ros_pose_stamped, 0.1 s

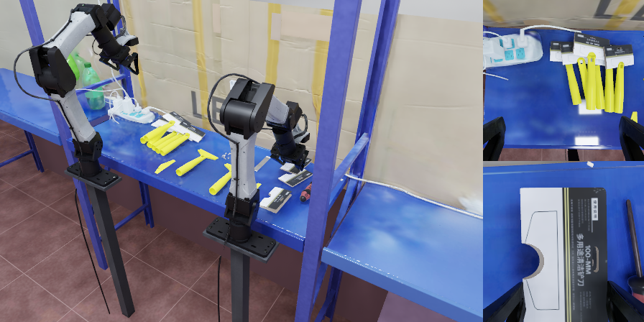R 344 -314 58, 41 -9 -91, -10 -99 6, 67. L 271 349 303, 47 -2 -88, -1 -100 1, 98. Camera -661 -705 749, 73 43 -54, 51 -86 0
right_pose: {position: {x: 0.3440, y: -0.3138, z: 0.0578}, orientation: {x: 0.976, y: -0.043, z: 0.211, w: 0.038}}
right_gripper: {position: 0.0669}
left_pose: {position: {x: 0.2710, y: 0.3492, z: 0.3025}, orientation: {x: 0.970, y: -0.003, z: 0.244, w: 0.008}}
left_gripper: {position: 0.0975}

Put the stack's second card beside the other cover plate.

right_pose: {position: {x: 0.3251, y: -0.2738, z: 0.0910}, orientation: {x: 0.976, y: -0.046, z: 0.209, w: 0.041}}
right_gripper: {position: 0.0255}
left_pose: {position: {x: 0.2712, y: 0.3493, z: 0.3023}, orientation: {x: 0.970, y: -0.003, z: 0.244, w: 0.008}}
left_gripper: {position: 0.0982}
